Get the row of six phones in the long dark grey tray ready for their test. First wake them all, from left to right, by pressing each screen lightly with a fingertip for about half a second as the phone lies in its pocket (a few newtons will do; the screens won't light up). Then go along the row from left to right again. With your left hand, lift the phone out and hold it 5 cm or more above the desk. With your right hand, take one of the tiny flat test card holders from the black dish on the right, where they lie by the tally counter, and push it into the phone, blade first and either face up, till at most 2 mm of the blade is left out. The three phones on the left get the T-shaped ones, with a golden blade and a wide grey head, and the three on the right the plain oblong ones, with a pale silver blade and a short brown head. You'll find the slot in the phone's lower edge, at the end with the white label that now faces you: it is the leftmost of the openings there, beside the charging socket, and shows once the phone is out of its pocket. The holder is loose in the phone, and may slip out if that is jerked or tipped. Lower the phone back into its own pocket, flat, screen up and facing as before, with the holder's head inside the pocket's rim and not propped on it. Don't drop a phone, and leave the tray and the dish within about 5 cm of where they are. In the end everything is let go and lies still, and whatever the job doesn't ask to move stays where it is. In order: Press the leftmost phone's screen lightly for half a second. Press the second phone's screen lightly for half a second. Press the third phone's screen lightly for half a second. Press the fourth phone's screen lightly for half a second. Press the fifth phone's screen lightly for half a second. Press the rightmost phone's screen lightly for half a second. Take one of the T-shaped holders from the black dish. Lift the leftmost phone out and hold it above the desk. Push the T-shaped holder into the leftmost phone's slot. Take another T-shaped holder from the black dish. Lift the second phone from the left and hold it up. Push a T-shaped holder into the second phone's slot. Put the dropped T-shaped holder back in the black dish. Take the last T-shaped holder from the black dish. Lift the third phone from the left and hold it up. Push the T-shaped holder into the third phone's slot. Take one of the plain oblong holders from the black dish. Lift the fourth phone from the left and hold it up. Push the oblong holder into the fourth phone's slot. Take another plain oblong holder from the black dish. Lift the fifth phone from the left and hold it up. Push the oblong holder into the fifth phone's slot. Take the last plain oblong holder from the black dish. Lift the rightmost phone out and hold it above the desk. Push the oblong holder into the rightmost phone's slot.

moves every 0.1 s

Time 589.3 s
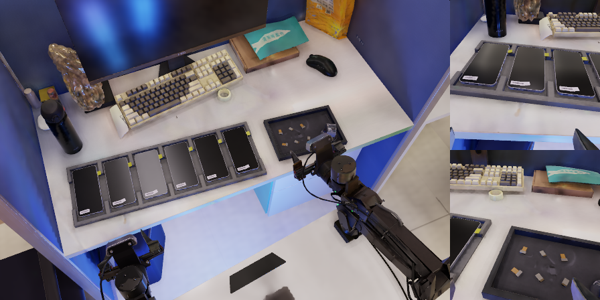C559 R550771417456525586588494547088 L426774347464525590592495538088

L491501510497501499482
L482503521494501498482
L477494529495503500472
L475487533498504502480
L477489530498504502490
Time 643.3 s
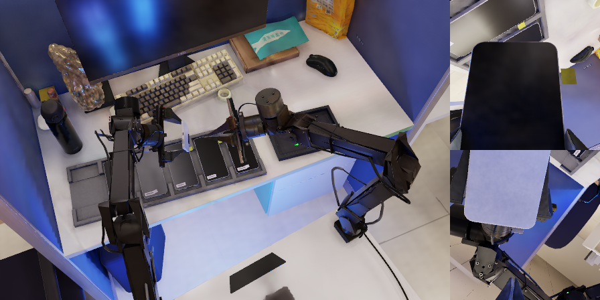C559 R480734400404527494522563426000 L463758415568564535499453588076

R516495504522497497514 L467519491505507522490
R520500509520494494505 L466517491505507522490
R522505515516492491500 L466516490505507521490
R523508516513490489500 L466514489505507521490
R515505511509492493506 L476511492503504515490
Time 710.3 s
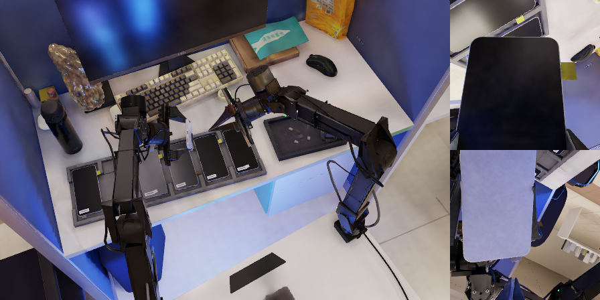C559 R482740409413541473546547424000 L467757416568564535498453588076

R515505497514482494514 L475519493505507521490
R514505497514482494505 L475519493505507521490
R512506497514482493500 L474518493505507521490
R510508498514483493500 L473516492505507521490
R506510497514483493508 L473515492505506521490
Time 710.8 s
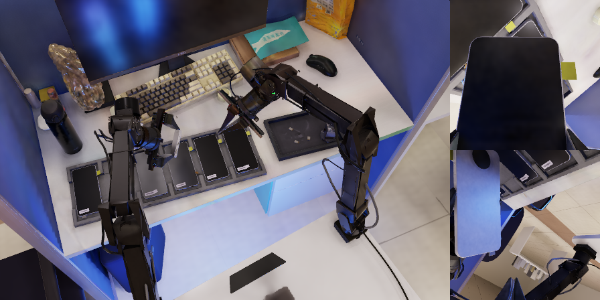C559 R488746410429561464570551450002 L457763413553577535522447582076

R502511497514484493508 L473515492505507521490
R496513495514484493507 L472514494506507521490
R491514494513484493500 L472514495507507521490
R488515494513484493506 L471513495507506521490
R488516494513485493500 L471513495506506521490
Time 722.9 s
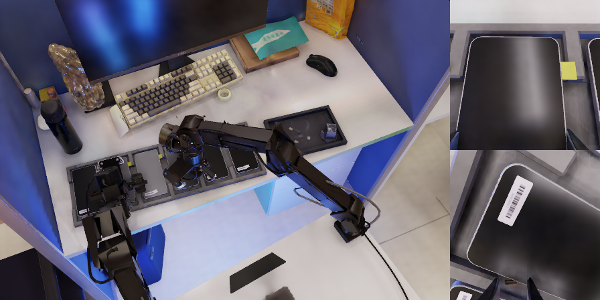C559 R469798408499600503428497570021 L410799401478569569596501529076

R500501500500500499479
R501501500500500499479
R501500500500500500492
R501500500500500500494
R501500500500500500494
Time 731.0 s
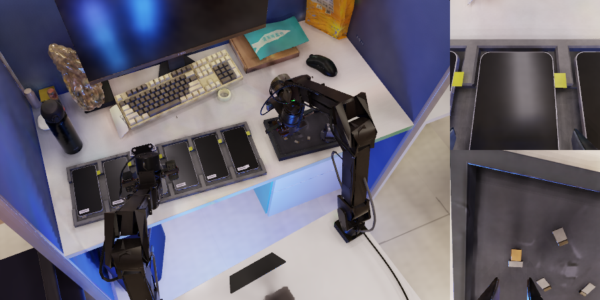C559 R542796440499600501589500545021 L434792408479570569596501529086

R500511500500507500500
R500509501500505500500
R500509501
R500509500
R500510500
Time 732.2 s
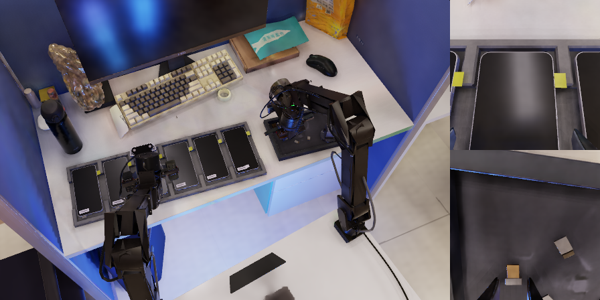C559 R542800440499600501592500540021 L434792408479570569596501529086

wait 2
L500505500
L500510501501500500500
L500513501
L501517499
L501515499
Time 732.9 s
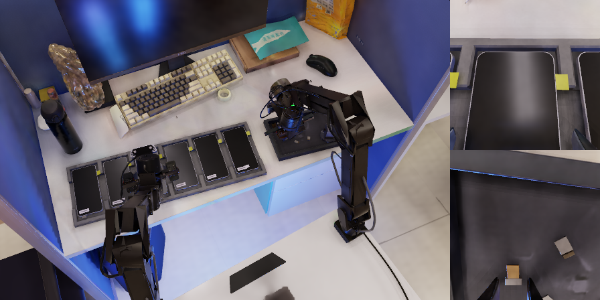C559 R542800440499600501592500539021 L434795409479568570596500529086

L500515498
L500513498
L501510498
L501508498
L501507498
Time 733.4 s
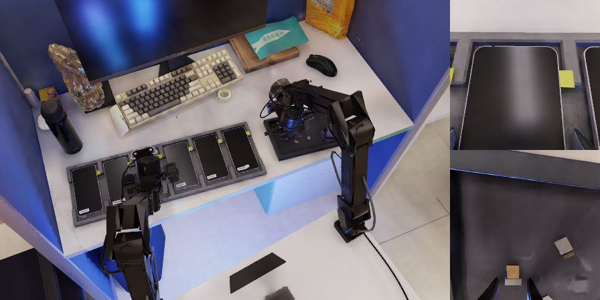C559 R542800440499600501592500539021 L433798409478568570596500529086

L501507498
L501506498
R500500500500500499479 L500506498499500500476
R500500500500500499479 L501505498499500500476
R500500499499500500490 L500503499499500500487
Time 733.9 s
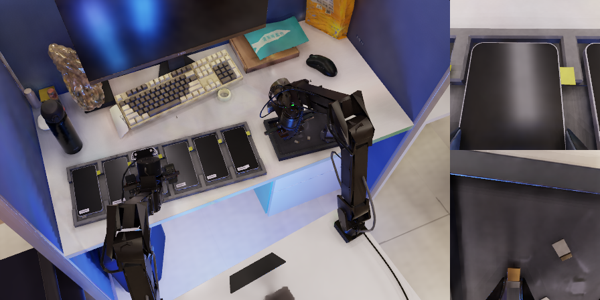C559 R542800440500600502592499539011 L433798409479568570596500529076

R501500499499500500490 L500503499499500500487
R501500498499500500490 L500503498499500500487
R500497498 L500498498
R500494498 L500493498
R500489498 L500486498
R500484499 L500479498
R500481500 L500473500
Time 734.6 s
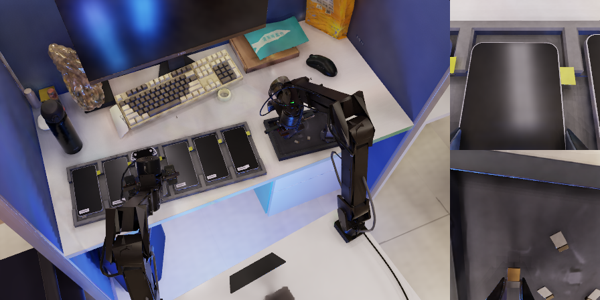C559 R542797440501600501592499539011 L434797406479571567596501529076

R500480500 L499468504504500500490
R500487499 L499474505504500500490
R500493498 L500483505503500500490
R500496499 L500489505503500500490
R500496499 L500488506504500500490
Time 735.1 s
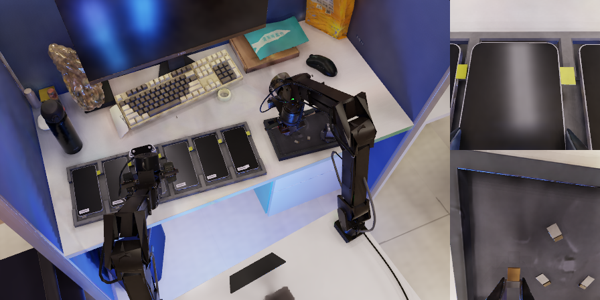C559 R542794440501600501592499539011 L434793406479572566596501529076

R500496499 L500487506504500500490
R500496499 L500487506504500500490
R500497500 L500489505504500500490
R500498500 L500494504
L500497502
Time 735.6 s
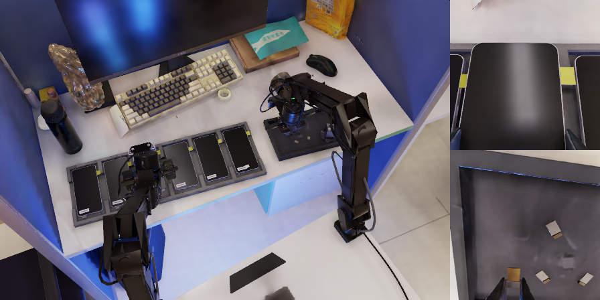C559 R542793440500600501592499539011 L433790407479569569596500529076

L501498501
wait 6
R492487495498503504490 L505492501497497493490
R485473489496506508490 L511484502494494486490
R481467486494508510490 L513482502493493484490
R481469484493509510490 L512488498492493485490
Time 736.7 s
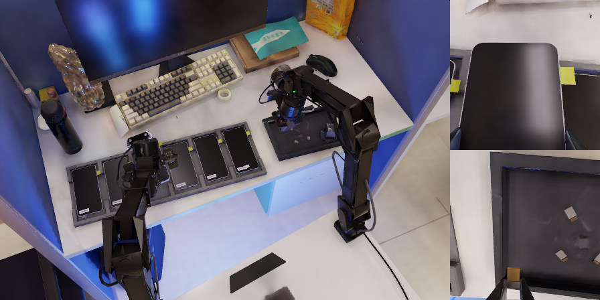C559 R537783437490599497594510533011 L437782410485574565593487536076

R483474485493508509490 L510494495491494486490
R482473484493508510490 L511494496491494486490
R480473484492509511490 L513492497491494485490
R483478486493508509490 L511495497492495487490
R482479485493508510490 L512495497491495486490
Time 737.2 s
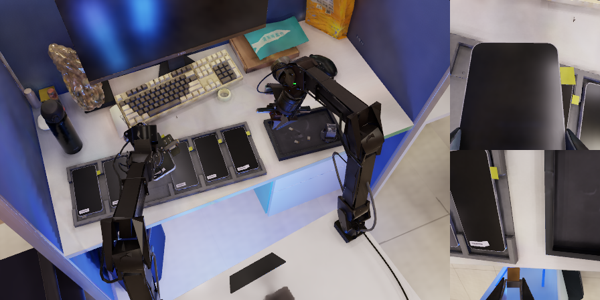C559 R529771431473596490594528519011 L441775411496581558584471546076

R478478483492509511490 L513494497489494483490
R483483488494507509490 L510498496491495487490
R482485487493508510490 L511499495491495486490
R478483484492510512490 L513499496490494484490
R473479482491511514490 L516497498489493481490
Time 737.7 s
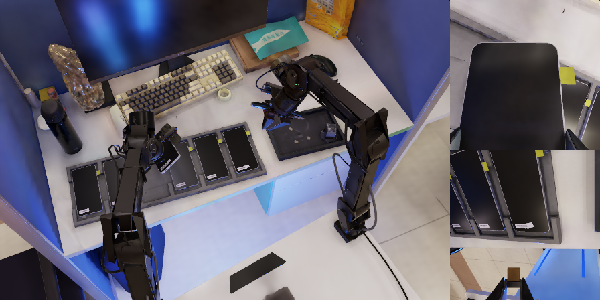C559 R519761424456589485589545503011 L447769413510586550571458557076

R471478482491511515490 L516498498489492480490
R471479483491512515490 L517500497488492479490
R471478483491512515490 L517500496488492479490
R471477484491512516490 L517499497488493479490
R471477485490512516490 L518498497488493478490
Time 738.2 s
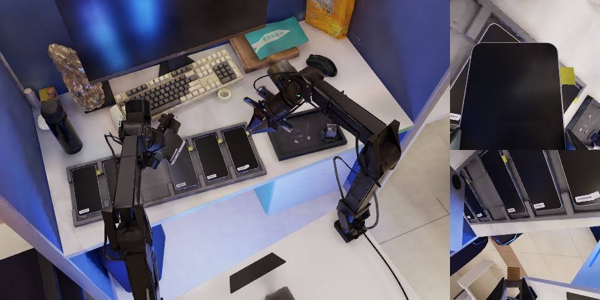C559 R507751415434574485575563481011 L453766415530585542547448571076

R471477485490512516490 L519498497488493478490
R470477485491511516490 L519497496488493478490
R470476485491511516490 L519496497489493478490
R470475486491512516490 L519496497489493478490
R471475486491512516490 L519495498488493478490
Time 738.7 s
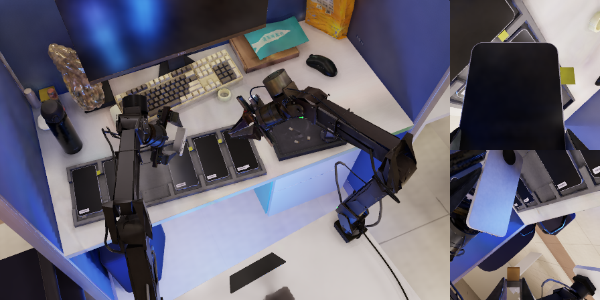C559 R494741405416554489553574459011 L460763416550578538521447582076

R471475488492512516490 L519495498488493477490
R471475490492513515490 L519495497488493477490
R471476491493513515490 L519494498489493478490
R481483496495509511490 L514496498492496484490
R481489503497508509490 L514497498493497484490
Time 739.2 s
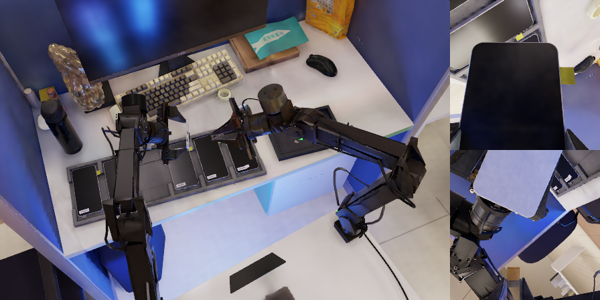C559 R483732399407536497531577444011 L466759418565567537498454589076

R479494505499508509490 L514498498492497484490
R478495504499507509490 L514497498492497484490
R483499507500505506490 L513496497493497485490
R488500509502503504490 L511498496494498487490
R491503509502502503490 L510495496495499489490
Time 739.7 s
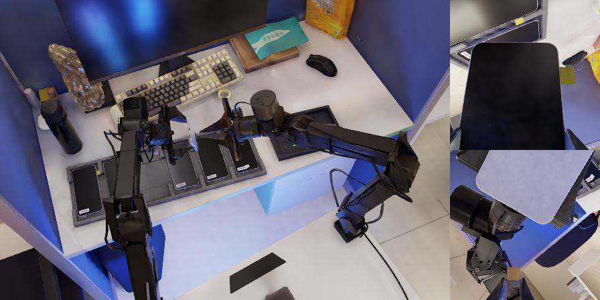C559 R476732401404529503521578441011 L469760419572559537484462591076

R493501506502502503490 L509493496497500491490
R493501504502502502490 L510493495498501493490
R493502504 L511495495498502495490
R493502504 L511495495498503496490
R494501504 L510496495498502496490
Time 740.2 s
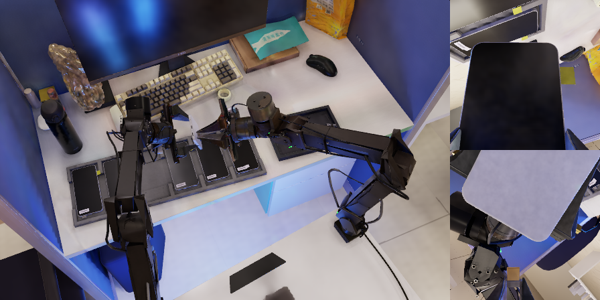C559 R474734402404529504521578442011 L472758419574556538482463591076

R494500503 L509496495498502496490
R494499503 L509497495498502496490
R496499503 L507497495498502497490
R497498503 L505498495498502497490
R497497503 L504498494498502497490
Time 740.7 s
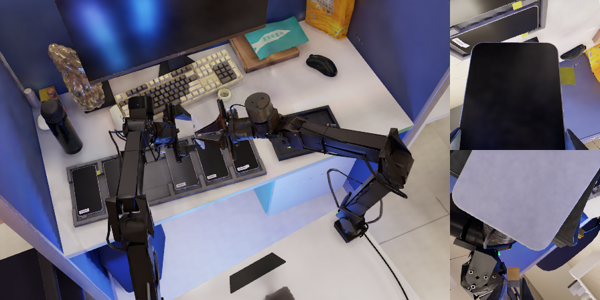C559 R473735402404528504521579442011 L473758420574556537482463591076

R497498503 L503498495498502497490
R497497503 L503498495498502497490
R498498501 L503498495498501497490
L503499495498501497490
L502499497
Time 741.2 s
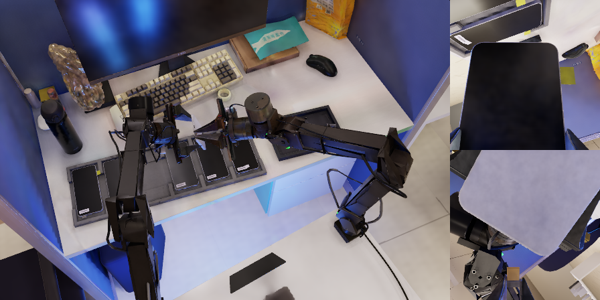C559 R472734402404527505519580442011 L474758419575555536482465592076

L502499498
L501499499
hold
hold
R499502501498499502490
R498504502496498503490
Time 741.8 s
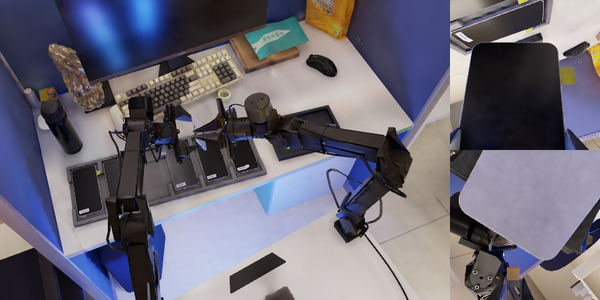C559 R472734403403525505518579442011 L474758418576555535482466592076

R499506501497497502490
R500505501
R500503500
R500502500
hold
